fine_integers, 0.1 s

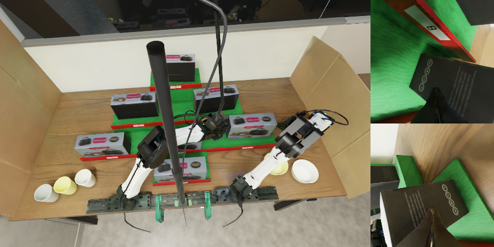R 326 -531 107, 62 47 -63, -41 -49 -77, 0. L 331 -244 95, 45 -55 -70, 33 -62 71, 0. Camera -188 -26 972, 54 -1 -84, -6 -100 -3
32573,-53143,10675,-21405,8735,-5608,0,33055,-24361,9537,22927,6439,3982,0

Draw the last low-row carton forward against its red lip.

32153,-51913,6279,-21581,8608,-5204,0,33214,-24550,5535,23089,6627,4082,0
